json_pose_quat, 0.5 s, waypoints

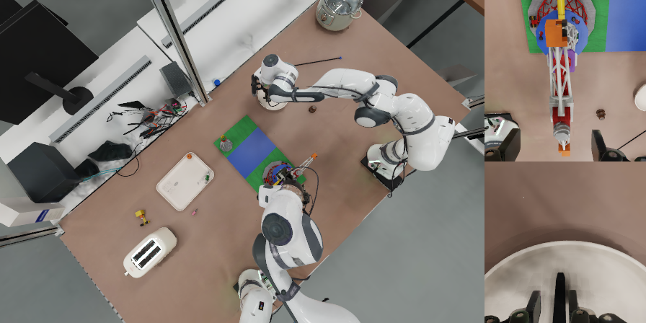R 721 -292 24, -7 -5 -100, 75 -66 -2, 27. L 301 34 439, 1 -50 -87, 100 -1 2, 65. Camera 409 205 1181, 10 -9 -99, -68 -74 0
{"right": {"position": [0.721, -0.292, 0.024], "rotation": [0.010, 0.910, 0.413, -0.044], "gripper": 0.027}, "left": {"position": [0.301, 0.034, 0.439], "rotation": [0.189, 0.690, 0.677, -0.175], "gripper": 0.065}}

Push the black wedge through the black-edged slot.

{"right": {"position": [0.725, -0.292, 0.022], "rotation": [0.012, 0.911, 0.410, -0.035]}, "left": {"position": [0.301, 0.035, 0.439]}}
